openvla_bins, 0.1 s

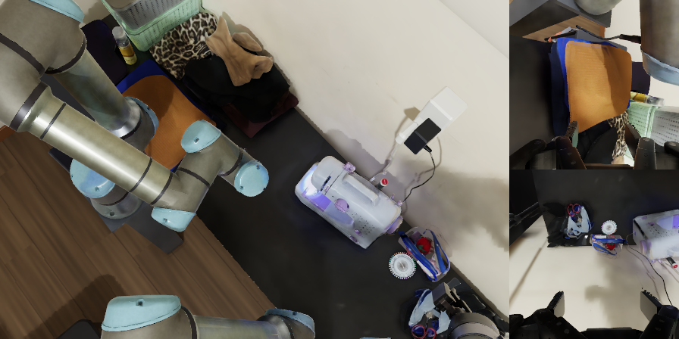R 383 254 838, 37 -4 93, -66 -71 24, 88. L -139 -83 1249, -44 -33 84, -51 -67 -54, 58. Camera 1397, 0 -31 -95

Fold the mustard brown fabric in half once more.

128 128 128 128 128 128 255 127 136 142 132 118 129 158
